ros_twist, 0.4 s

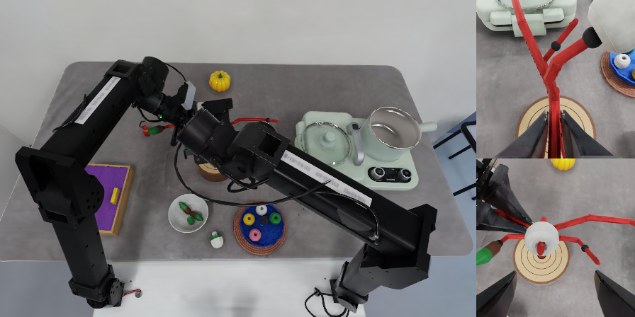R 304 11 276, 66 7 -74, 16 -99 4, 64. L 387 66 197, -8 -77 -64, -99 11 0, 8. Camera 0 6 770, 46 -4 -89, -1 -100 4

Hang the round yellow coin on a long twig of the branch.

right_twist: {linear: {x: -0.027, y: -0.102, z: -0.052}, angular: {x: -0.29, y: 0.10, z: 0.09}}
right_gripper: {position: 0.064}
left_twist: {linear: {x: 0.000, y: 0.000, z: 0.000}, angular: {x: 0.00, y: -0.02, z: 0.00}}
left_gripper: {position: 0.000}
